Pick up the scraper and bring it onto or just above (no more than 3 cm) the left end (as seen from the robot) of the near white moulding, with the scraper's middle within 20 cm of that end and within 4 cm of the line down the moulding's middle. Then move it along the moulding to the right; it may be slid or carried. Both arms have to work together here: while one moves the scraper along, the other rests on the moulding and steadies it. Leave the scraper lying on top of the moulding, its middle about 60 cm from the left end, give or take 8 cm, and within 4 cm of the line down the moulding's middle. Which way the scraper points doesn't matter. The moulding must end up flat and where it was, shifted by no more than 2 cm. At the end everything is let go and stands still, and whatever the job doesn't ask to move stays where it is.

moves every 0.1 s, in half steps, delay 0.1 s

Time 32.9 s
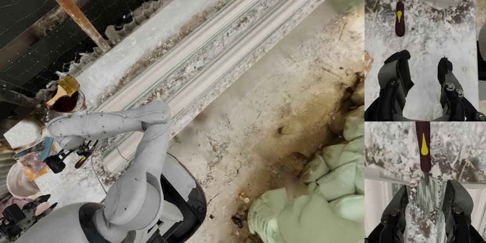C582 R375693243469591471428498569051e472647276 L354685192557559558572500430037e339637080

R495506491500494497500e486472517 L509510492497506500500
R496506493500496497500e487464521 L509510492497506500500
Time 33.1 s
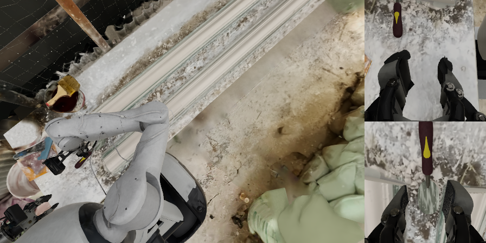C582 R374694242471591470426499567051e470647276 L355686191558559557570500429037e336634080

R497506497503494497500 L507506496500506500500
R495506494503494497500 L507504496502506499500e471468506
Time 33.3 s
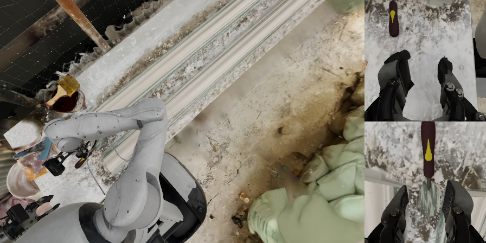C582 R374695241472591470425499566051e468644278 L356687191559559555568500427037e335633080

R496504493 L506502498e462454508
Re495482509 L501506494
